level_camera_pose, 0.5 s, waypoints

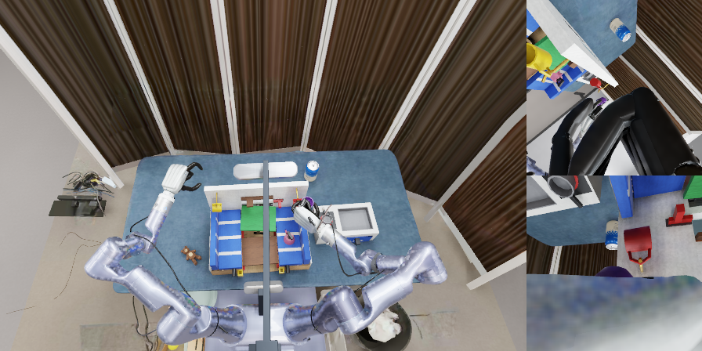R 173 1083 511, 18 58 79, -98 4 20, 48, tips -20 88 129, -33 127 146, -31 77 88, -46 80 76, -61 81 63. L -241 1012 589, 87 45 22, 11 -61 78, 50, tips 21 88 122, 42 131 141, 32 81 73, 48 82 65, 64 82 55. Camera 1389, 0 86 51, 100 0 0
R543771378518558579402504520048t500500500i500500500m500500500r500500500l500500500 L440753397587545522511439578050t500500500i500500500m500500500r500500500l500500500

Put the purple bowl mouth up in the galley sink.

R575786380542562567415502552000 L440753397587545523511439579055
